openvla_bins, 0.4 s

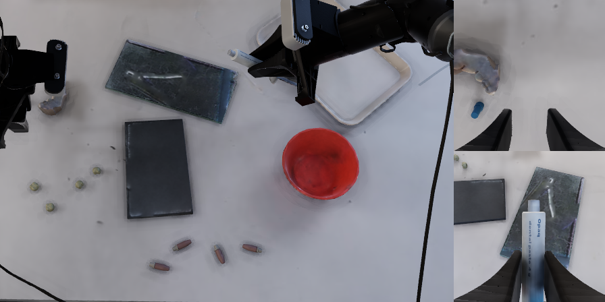R 46 -127 707, -81 20 55, 2 -93 37, 16. L -299 -52 714, -6 42 90, 5 91 -42, 28. Camera 704, 6 -40 -91

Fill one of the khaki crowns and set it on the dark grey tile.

128 128 128 128 128 128 0 133 160 119 128 128 127 73
